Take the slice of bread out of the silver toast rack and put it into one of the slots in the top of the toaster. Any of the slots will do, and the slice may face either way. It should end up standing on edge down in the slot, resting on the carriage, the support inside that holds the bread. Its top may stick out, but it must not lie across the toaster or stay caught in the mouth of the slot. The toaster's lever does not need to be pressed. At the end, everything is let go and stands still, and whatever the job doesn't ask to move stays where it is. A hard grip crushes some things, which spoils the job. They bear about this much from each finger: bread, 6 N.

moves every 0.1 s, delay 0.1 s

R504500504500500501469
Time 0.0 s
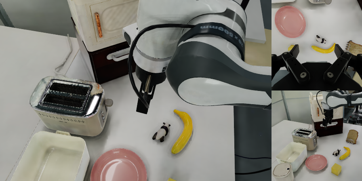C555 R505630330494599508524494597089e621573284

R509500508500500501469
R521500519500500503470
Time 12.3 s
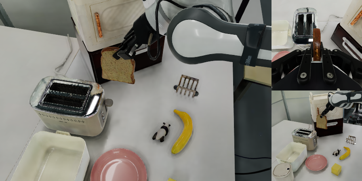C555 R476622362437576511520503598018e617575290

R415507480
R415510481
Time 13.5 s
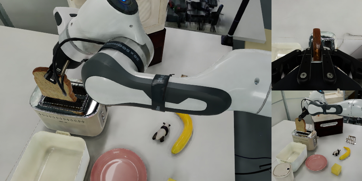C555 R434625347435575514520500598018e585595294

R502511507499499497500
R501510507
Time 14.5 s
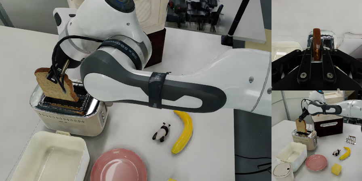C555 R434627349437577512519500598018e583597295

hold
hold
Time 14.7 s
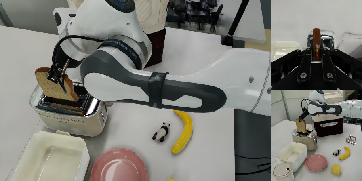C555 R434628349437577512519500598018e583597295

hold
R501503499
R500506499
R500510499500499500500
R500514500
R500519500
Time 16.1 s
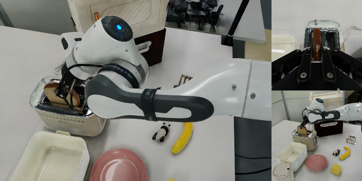C555 R435648348439579512518499598018e583597295

R498516501499500503500
R497513501499501503500
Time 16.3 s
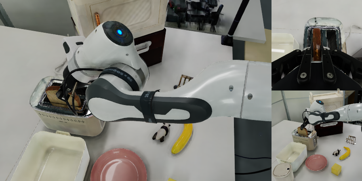C555 R435650348440579512517499598018e583597295

R497511501499501504500
R496510501499501504500
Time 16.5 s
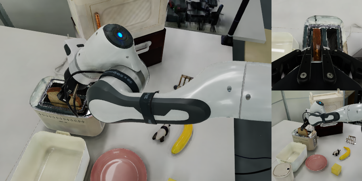C555 R435652348440579512517499598018e583597295

R496510501499501504500
R497510501499501503500
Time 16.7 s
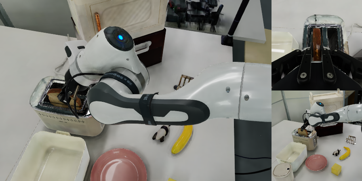C555 R435653348439579512517499598018e583597295

R497509502499501503500
R496506502499501503500
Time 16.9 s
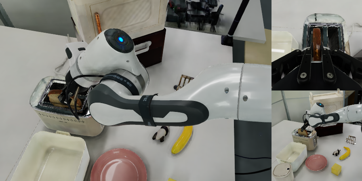C555 R435655348439579512517499598018e583597295

R496503502499501504500
R496501502499501504500
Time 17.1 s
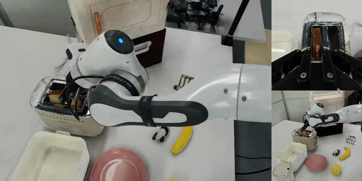C555 R435655348439579512518499598018e583597295

R496501502499501503500
R497501502499501503500
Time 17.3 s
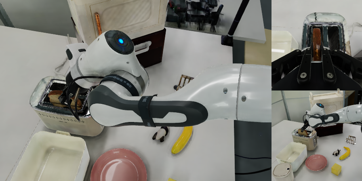C555 R435655348439578511518499598018e583597296

R497501501
R498501501
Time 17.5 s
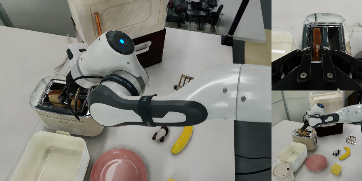C555 R434655349438577511518500598018e583597296

hold
hold
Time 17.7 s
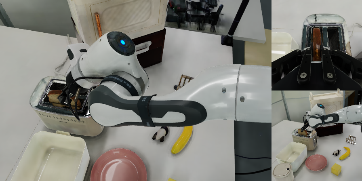C555 R434656349437577511518500598018e583598296

hold
hold
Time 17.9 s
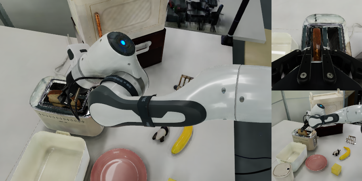C555 R434656349437577511518501598018e583598296

R500500500500499500528
R500500500500499500528
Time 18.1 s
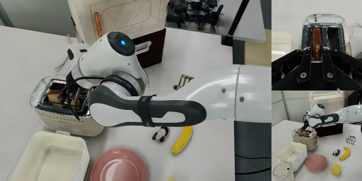C555 R434656349437577511518500598018e583598296

R500500500500500500528
R500500500500500500514
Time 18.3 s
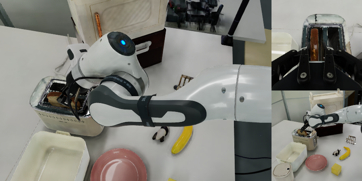C555 R434656349437577511518500598045e583598296

hold
hold
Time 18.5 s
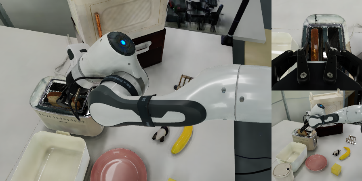C555 R434656349437577511518500598046e583598296

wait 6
R503497500
R505494499
R512486498
R519478496
R528468494
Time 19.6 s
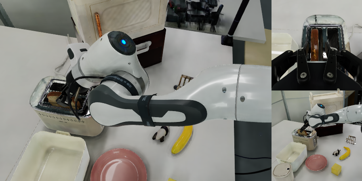C555 R434654349436576511518500598046e584596295

R536462492
R539463491
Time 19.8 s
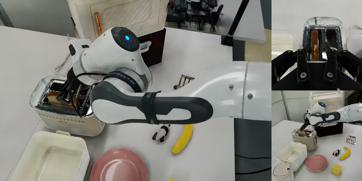C555 R437648349435575512518501598046e586593295

R541467491
R536478492500499496500
